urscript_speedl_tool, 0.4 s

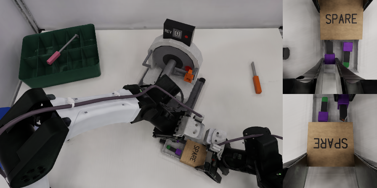R 152 681 160, -77 54 34, 40 0 92, 72. L 76 653 215, 63 73 -26, -41 2 -91, 17. Camera 703, -5 86 50, 100 5 0

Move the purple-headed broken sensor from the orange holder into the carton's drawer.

speedl(in_tool([0.000, 0.000, 0.000, 0.00, 0.00, 0.00]), a=5) # right
rq_move(74) # right
speedl(in_tool([-0.003, -0.015, 0.004, -0.02, -0.02, -0.01]), a=5) # left
rq_move(255) # left
